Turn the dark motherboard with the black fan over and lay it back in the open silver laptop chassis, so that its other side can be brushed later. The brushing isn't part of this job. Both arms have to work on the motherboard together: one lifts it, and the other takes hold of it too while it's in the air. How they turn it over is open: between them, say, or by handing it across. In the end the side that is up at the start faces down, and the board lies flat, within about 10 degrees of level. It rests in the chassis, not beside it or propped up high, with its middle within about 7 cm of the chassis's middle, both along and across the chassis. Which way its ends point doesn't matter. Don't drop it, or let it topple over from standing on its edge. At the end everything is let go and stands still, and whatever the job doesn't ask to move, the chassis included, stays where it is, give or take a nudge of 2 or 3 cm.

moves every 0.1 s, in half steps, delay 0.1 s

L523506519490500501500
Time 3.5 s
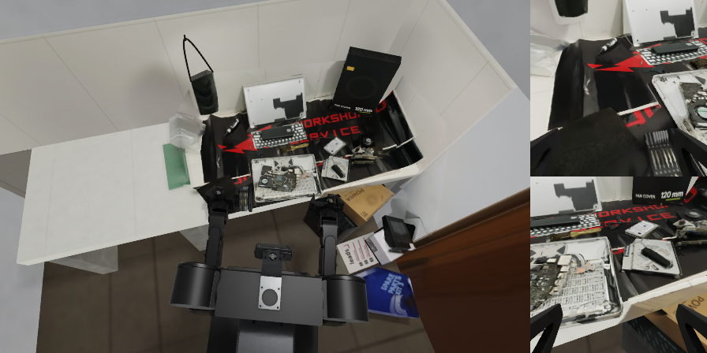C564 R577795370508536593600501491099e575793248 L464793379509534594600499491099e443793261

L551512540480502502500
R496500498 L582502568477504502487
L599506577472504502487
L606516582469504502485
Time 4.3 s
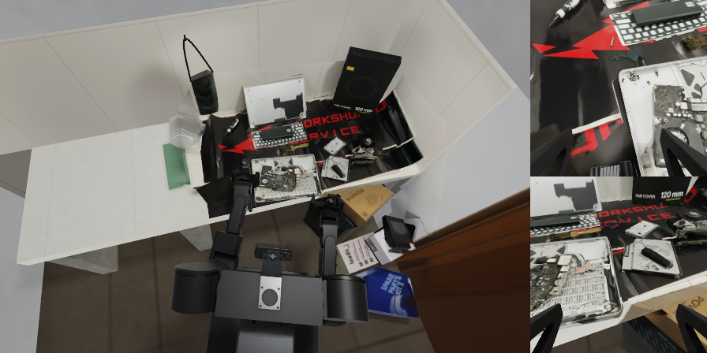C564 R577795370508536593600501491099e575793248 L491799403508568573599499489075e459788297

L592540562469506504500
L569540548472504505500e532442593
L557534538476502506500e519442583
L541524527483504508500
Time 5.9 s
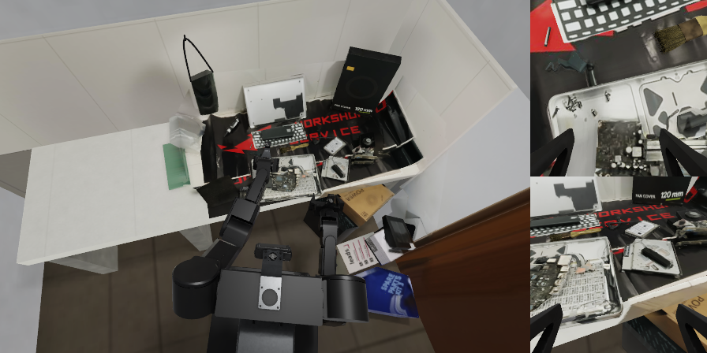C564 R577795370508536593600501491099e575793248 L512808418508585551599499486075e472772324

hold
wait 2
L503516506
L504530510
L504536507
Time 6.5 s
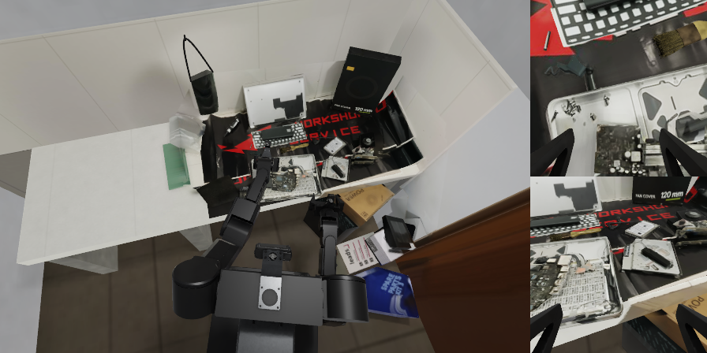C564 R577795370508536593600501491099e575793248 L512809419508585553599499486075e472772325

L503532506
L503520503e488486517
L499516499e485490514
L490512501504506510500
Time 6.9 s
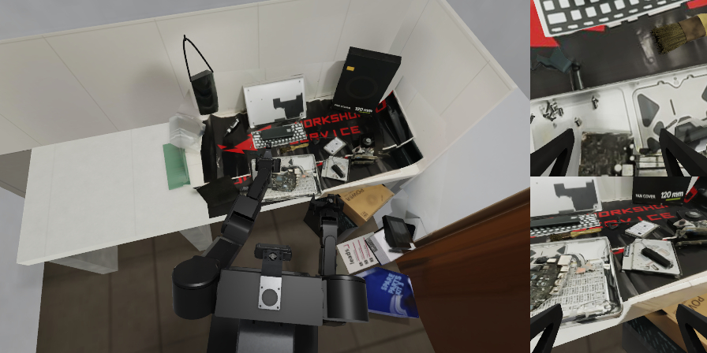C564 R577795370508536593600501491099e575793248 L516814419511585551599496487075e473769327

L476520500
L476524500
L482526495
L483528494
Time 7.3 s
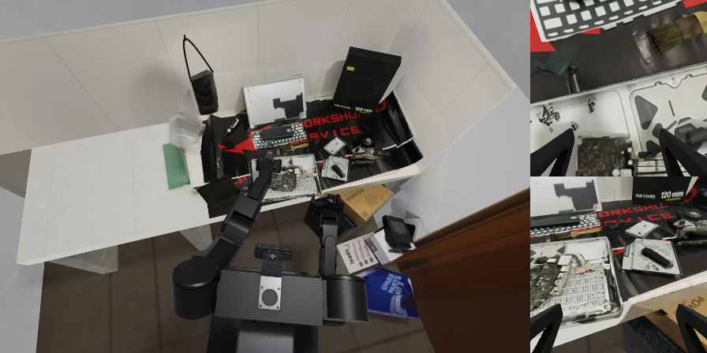C564 R577795370508536593600501491099e575793248 L515815420509585552599498486075e472769328

L485520495e483498505
L485516495e484496506
L480512499500500508500
L482508501
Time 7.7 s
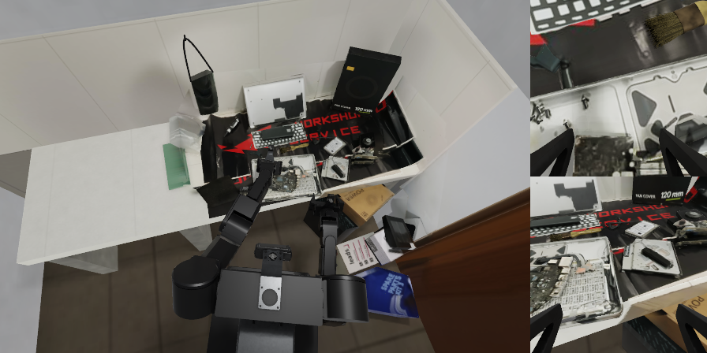C564 R577795370508536593600501491099e575793248 L516817419511585551599497485075e471769328

L484508501
L487504501
L489504502
L493502501
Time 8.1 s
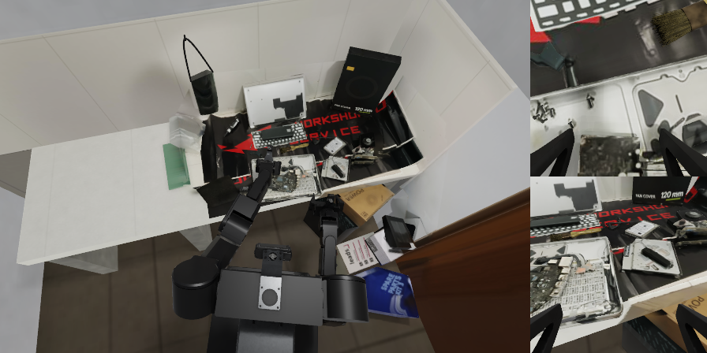C564 R577795370508536593600501491099e575793248 L515818419509585551599498486075e471769328

hold
hold
hold
L500498500500500500465
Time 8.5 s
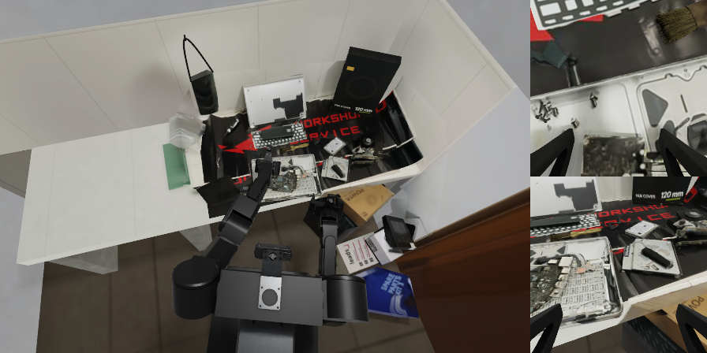C564 R577795370508536593600501491099e575793248 L514818419509586551599498486075e470769328

L500498500500500500465
L501498501501502499479
L500500500500502500489
L497502500500500500489
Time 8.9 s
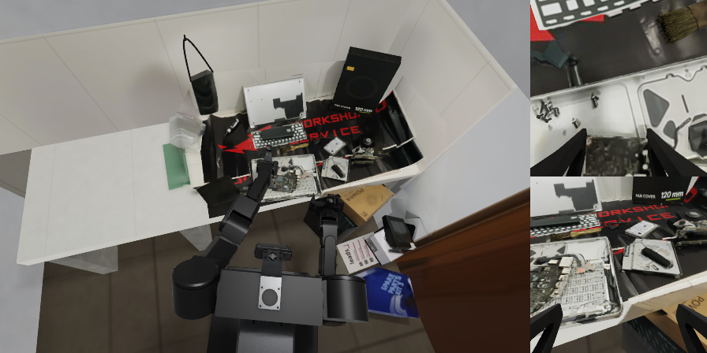C564 R577795370508536593600501491099e575793248 L514818419509586551599498486051e470769328

L500502500500500500489
R498490513497496511500 L500490500500500497490
R495482524493492522500 L503478500499500493490
R501460545494490532495 L504466499499498482490
R505448558496488542495 L517452501500498470490
R509444568491486549491 L528446501500498453490
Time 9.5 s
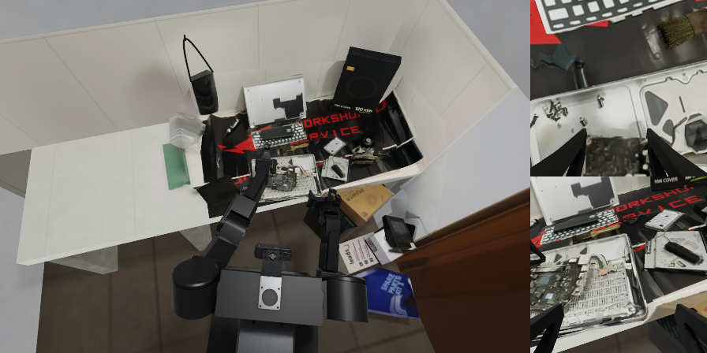C564 R571792374491541591597523499095e576793256 L513814419513586550599492486051e468769328

R510450570487484553494 L528454498498498442490e478516485
R510446578486482556491 L524462497495496436490e478518482
R510448578484482559494 L520462501498496436490
R503452579484484559491 L528460501494494429490
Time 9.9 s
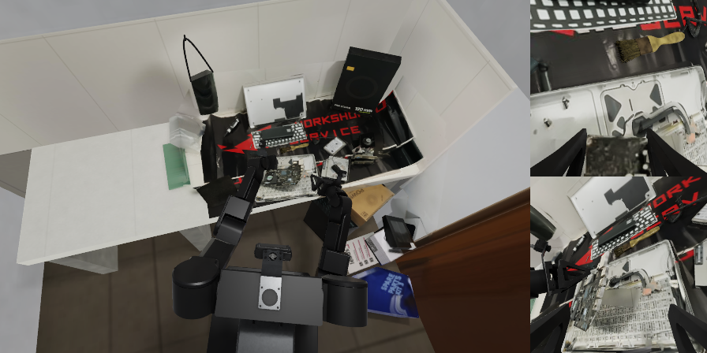C564 R568780387459539582578562510083e578790275 L520806419547575547587453487051e465772325

R491452579484484559494 L533462497493494428490
R462458574482482560500 L530468497493494428490
R438456574482482560500 L536474491490496427490e509508489
R411462566485480557500 L543484488487498433490e513504493
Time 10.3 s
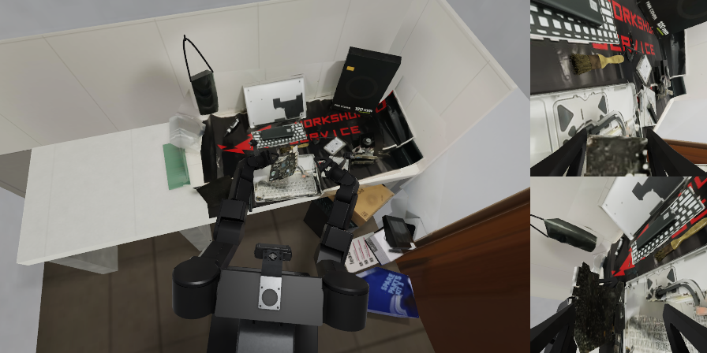C564 R565769402435526571546589509076e578783295 L523795420577542548552415491051e465775322

R408462563487482553500e468464568 L537492487491500443490
R423472552486486543500e482468552 L530488491489498447490
R435484541487486531500 L533490491490500454490
R449482531492490527500 L531488493494500464490
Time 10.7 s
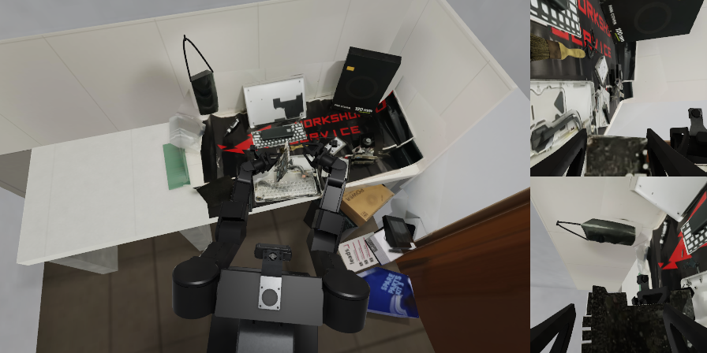C564 R549761412421507561512599504076e572777308 L527794418587512547516401495051e466775321

R454486524493492522500 L527486500494500473490
R477492513497496511500e504490513 L523480501498500483490
R497498508e513494505 L518478505500500492490e504492510
R499504501 L518476505502500493490e502494509
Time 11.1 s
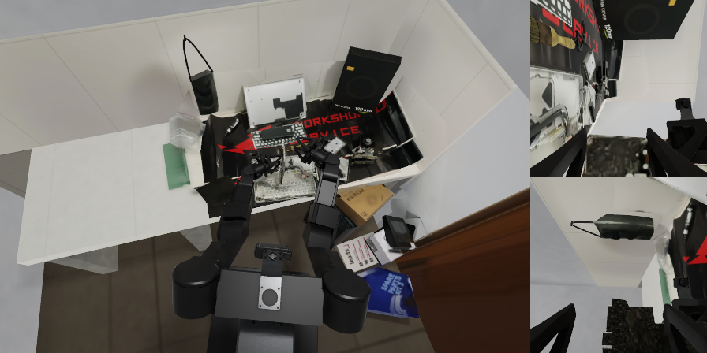C564 R542758416419498558499600502076e568775312 L529796417588503547503400500051e468775321

R508502503 L517484501
R508502503 L511484503
R508502503 L510482505
R507500502 L504484504
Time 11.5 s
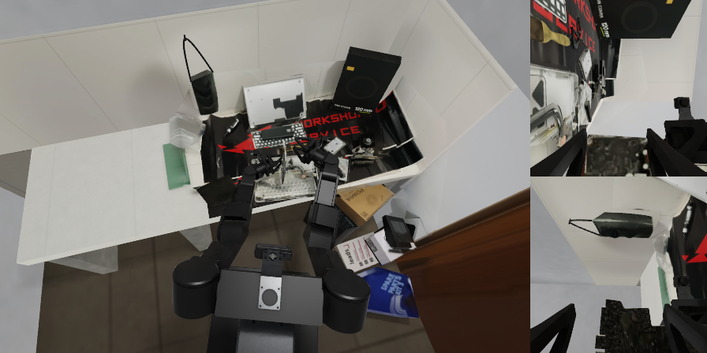C564 R541758416418499557500600502076e569775312 L531794417589501547501400500051e468775321

R504498502 L503486506
R503498503 L503490503
L503492503
hold
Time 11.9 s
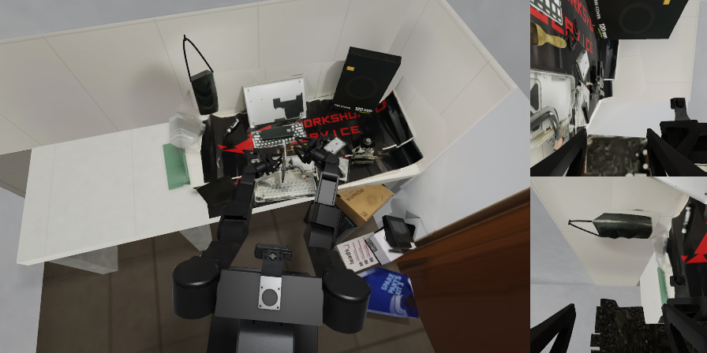C564 R541759416418499557500600501076e569774313 L531793417588500547501400499051e468774322

hold
L503500497
L503500497
hold
hold
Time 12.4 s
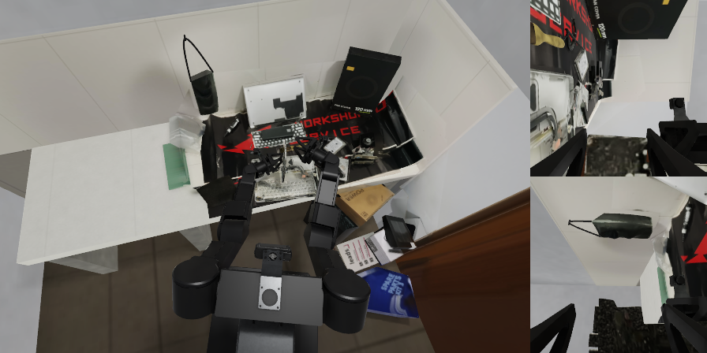C564 R541759416418499557500600501076e569774313 L531792417588500547500400499051e468774322

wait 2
L500504497
L500504497
L500506497
R483500497
R468504494503500500500
R459502491
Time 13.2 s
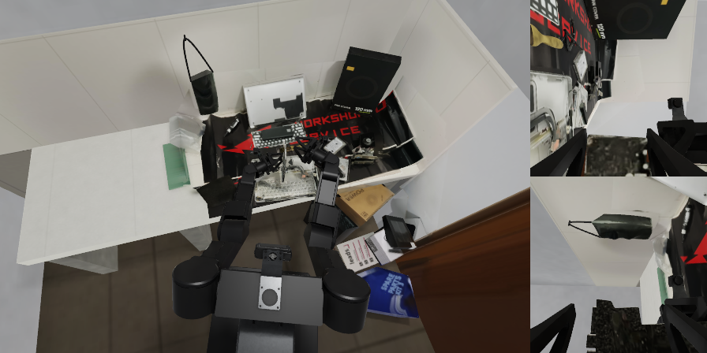C564 R541759417419499558500600501076e569774313 L531792418588500547500400499051e468774322

R459500491
R456502491e498508491
R465504492e507506490
R471506489
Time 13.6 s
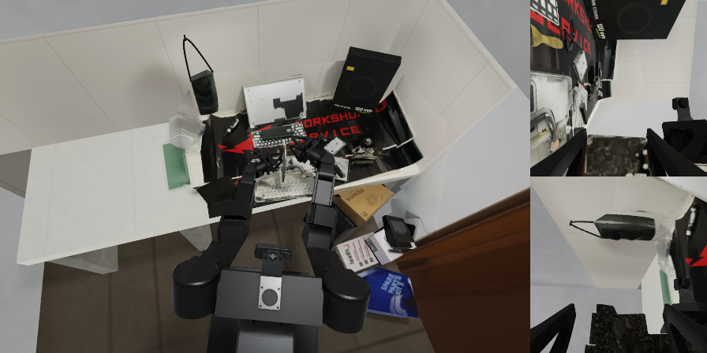C564 R535758417419498558500600503076e568775313 L531792418588500547500400499051e468774322

R486504494
R492502494
R489500494
R485500495e510504493
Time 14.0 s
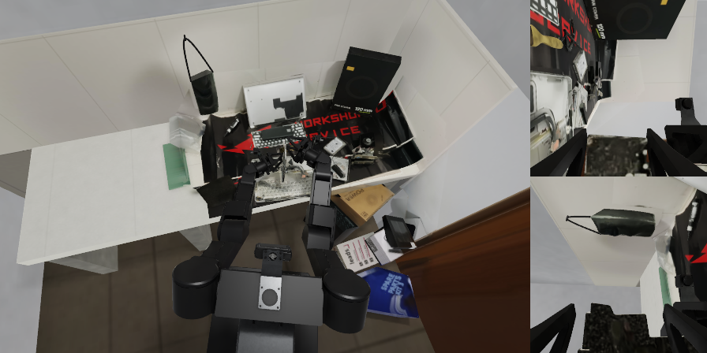C564 R533758417418499558501600503076e568775312 L531792418588500547500400499051e468774322

R483500494e514504492
R489506491
R498504491
R496502493
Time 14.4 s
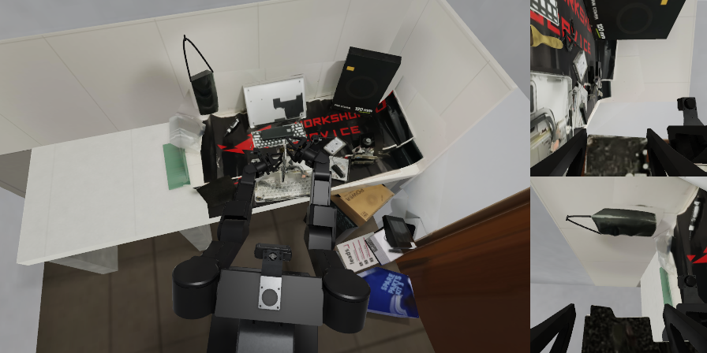C564 R531758417418499558501600503076e570774312 L531792418588500547500400499051e468774322

R496502493
R496502493
R496502493
R496502496
R497500497
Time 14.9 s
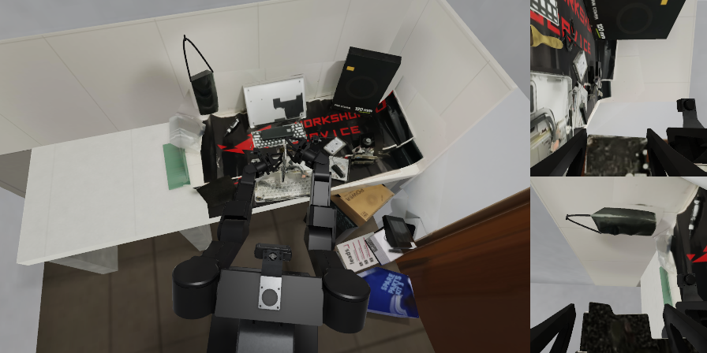C564 R531758416418499558500600503076e570775312 L531792418588500547500400499051e468774322

hold
hold
hold
hold
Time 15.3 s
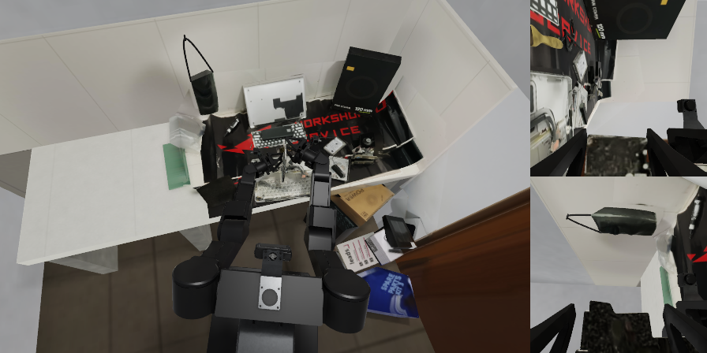C564 R531758416418499558500600503076e570775312 L531792418588500547500400499051e468774322

R497500500501500499465
R497500500501500499465
R500500500500500500479
R500500500500500500490
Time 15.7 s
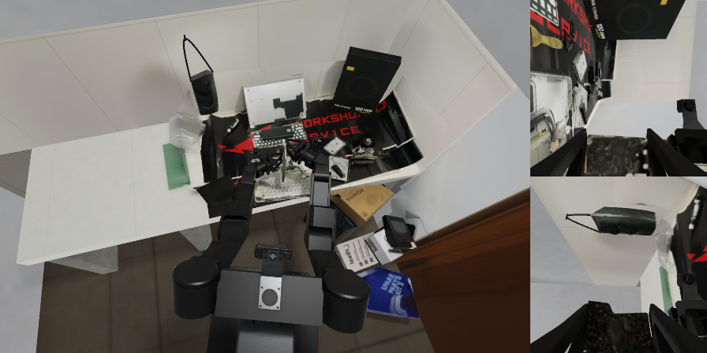C564 R530758416418499558501600503051e570775312 L531792418588499547500400499051e468774322

R500500500500502500490
R500500500500502500490
hold
hold
hold
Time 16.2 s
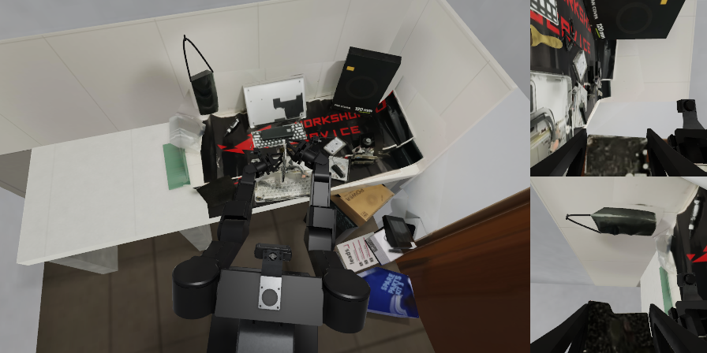C564 R531758416418499558501600503051e569775311 L531792418588499547500400499051e468774322

hold
L500500500500500500524
L499500501500500500524
L500500500500500500517
R500494503
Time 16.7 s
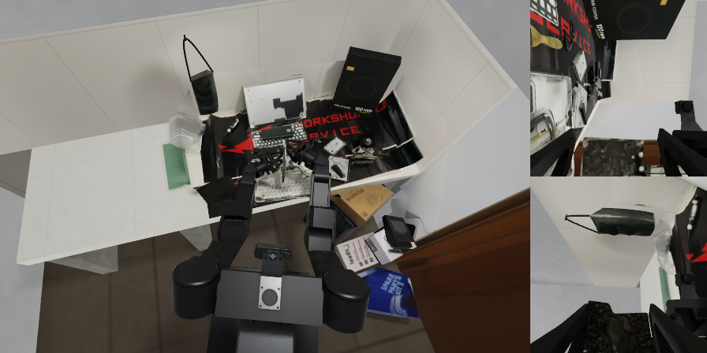C564 R531759416419499558501600503051e569775311 L531792418588499547500400499073e468774322

R500494503
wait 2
L472500499
L446498498
R492504500499498490490 L410488496
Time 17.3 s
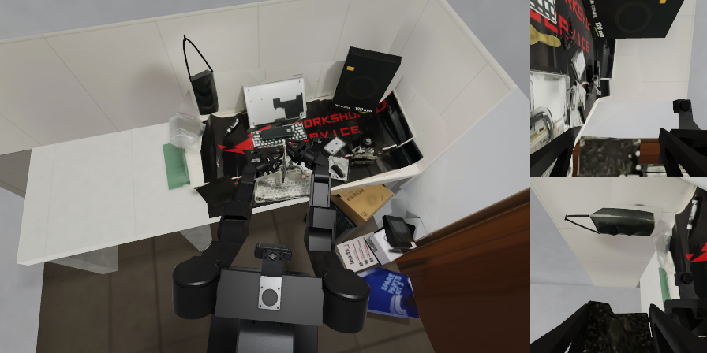C564 R531759416419499558501600502051e569775311 L531791417589499546499400499074e468774322

R484510501501498480490 L377494491
R472510499503498468490e525488509 L353486486504494504500
R470510500506500459490e531484513 L354478480506496503500e418526459
R466518499508498444490 L365474478506496503500e421520462
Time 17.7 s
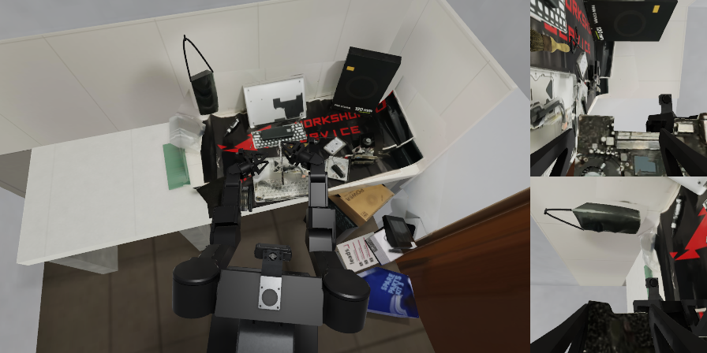C564 R526764415419513558516599500051e571774312 L510788414589497546497400500074e459780315

R459522503507498439490 L374482475504498507500
R450528502508494438490 L402480476
R453540502508494435490 L414486481
R466562502505496432490 L447494489
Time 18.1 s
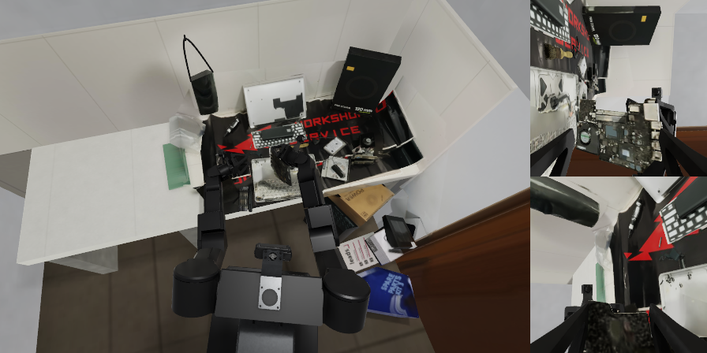C564 R518774415432546558557582503051e574771316 L489784410589497546498400498074e447782310

R473576503504496431490 L473500495
R483590505503498432490 L495504494
R491600505501498434490 L496504496
R499604501498498436490 L496506496e483498497
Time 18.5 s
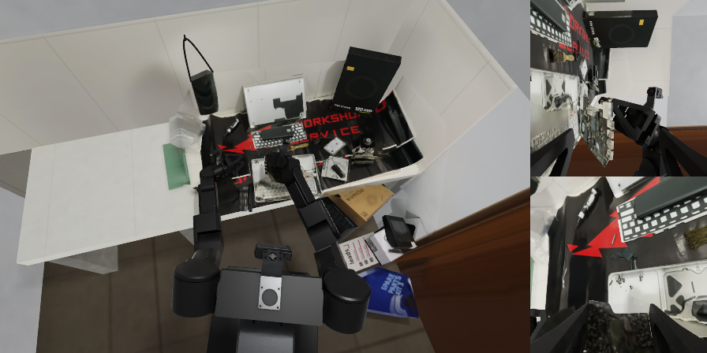C564 R516791416462570560590543506051e572766321 L484783410588497547499400497074e444782308

R496602501499498441490 L496506496e480498496
R498584504500498453490 L495510494498502507500
R506574503499498463490 L496504498
R511550506500500476490
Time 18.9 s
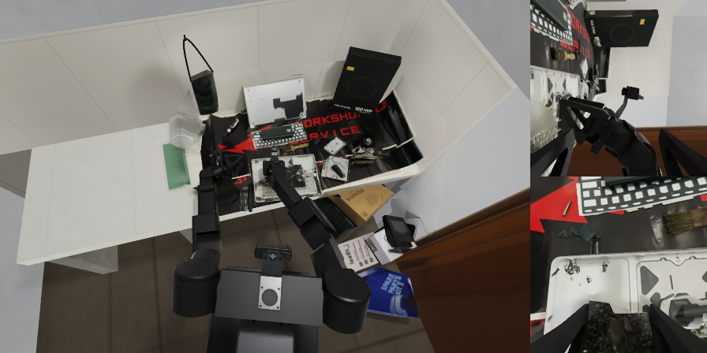C564 R517810415490579560599508507051e566763324 L483783409588498547498400498074e443782308

R508534506499502487490
R501518507500500494490
R494512505e490484512
R496510501e494488511
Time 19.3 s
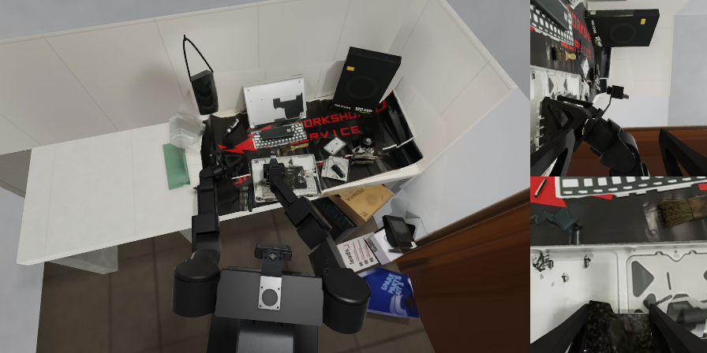C564 R519817416497579561600500506051e562762326 L483783409588498547499400498074e442782308

R500506500
R503506500
R503506500
R503506500
R503506500
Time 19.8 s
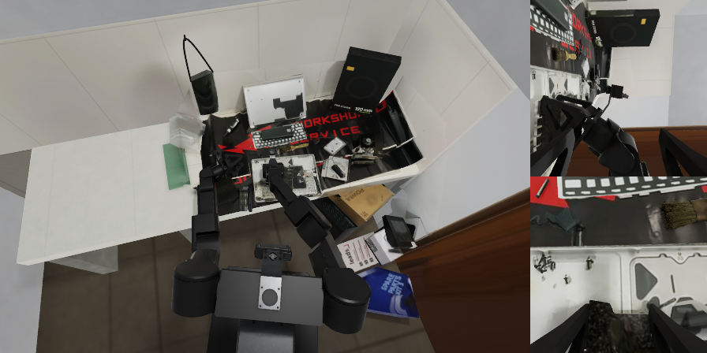C564 R518817416497579561600499507051e562761327 L483783409588499547500400498074e442782308

R503504500
R503504497
R501504499
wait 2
R501504499
R501502499500500500525
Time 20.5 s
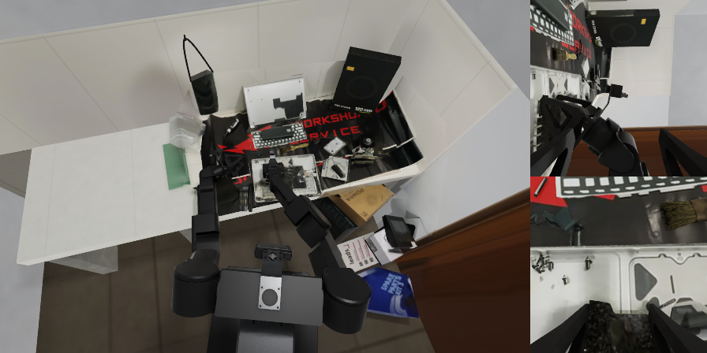C564 R518818417497580560600499507051e562761327 L483783409588499547500400498074e442782308

R501500499500500500525
R500498500501500499518
R496494501
R496494501
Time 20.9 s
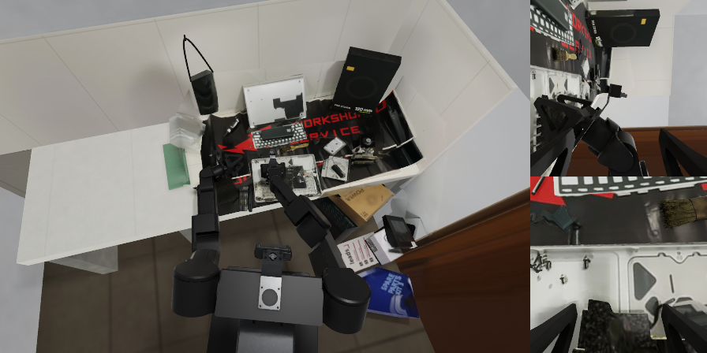C564 R519818417497580560600498507073e562761327 L483783409588499547500400498074e442782308

R499494501
R499496501
R501474499
R506450495
R514422492504498502500
R540416487
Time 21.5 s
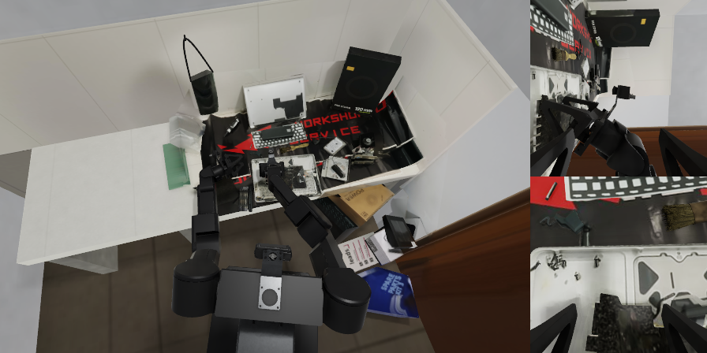C564 R517812415497581559600499507073e564761327 L483783409588498547500400498074e442782308

R554414482508498500500
R549418474507496502500
R541432470506498500500
R535446473
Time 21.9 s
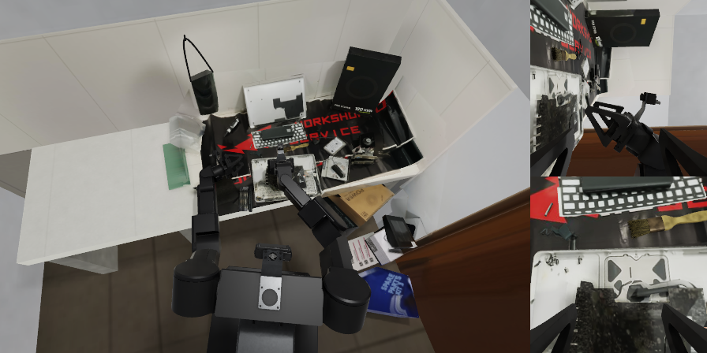C564 R528797411497580559600499506073e578760325 L483783409588498547500400498074e442782308

R516470482
R506490492
R502502496
R502504496
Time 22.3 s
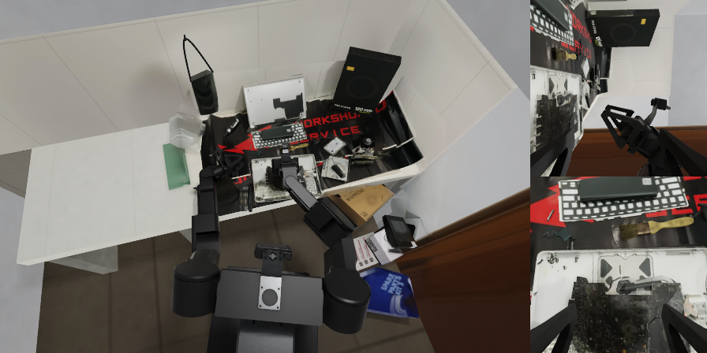C564 R531791409497579561600499507073e583760324 L483783409588498547500400498074e442782308

R502504496
R502504496
R502504496
R503500500
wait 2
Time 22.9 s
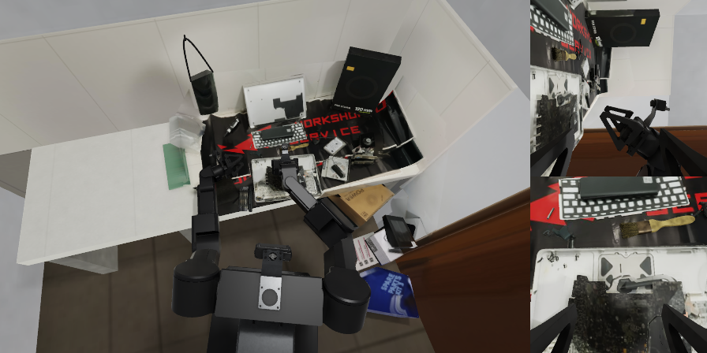C564 R531792408497579561600499507073e583760323 L483783409588498547500400498074e442782308

hold
hold
hold
hold
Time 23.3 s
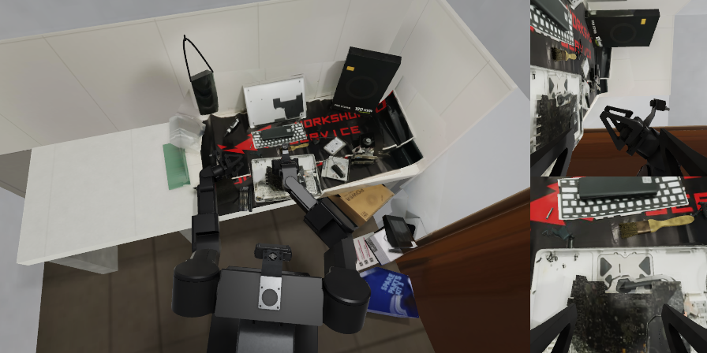C564 R531792408497579561600499507074e583760323 L483783409588498547500400498074e442782308

hold
hold
hold
hold
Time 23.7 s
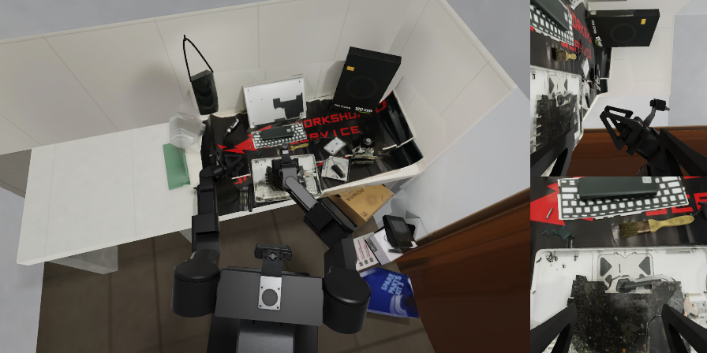C564 R531792408497579561600499507074e583760323 L483783409588498547500400498074e442782308

hold
hold
